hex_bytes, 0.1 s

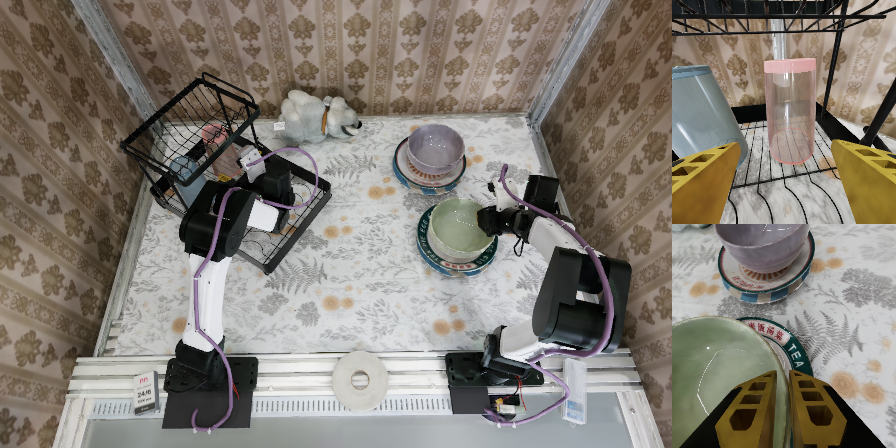R 342 868 514, -24 77 59, 96 11 25, 10. L -287 850 666, -76 7 65, 65 2 76, 88. Camera 948, -3 87 50, 100 3 0

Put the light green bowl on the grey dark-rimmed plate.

7C87FD82C8047F1803FFF7F77FF88F82480D7F8135
